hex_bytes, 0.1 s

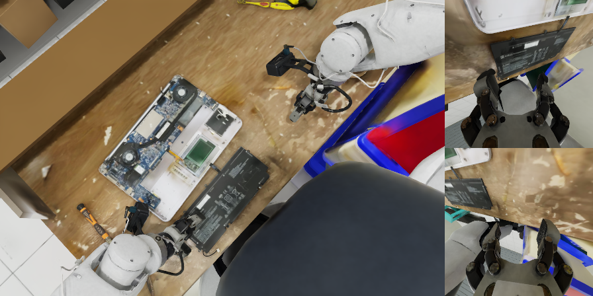R 198 900 291, -21 95 -23, 64 31 70, 79. L -73 941 -3, 46 84 27, 48 -50 72, 79. Camera 1002, 0 98 21, 100 0 0

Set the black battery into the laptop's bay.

80873984984D8007E8564800800800800800800560
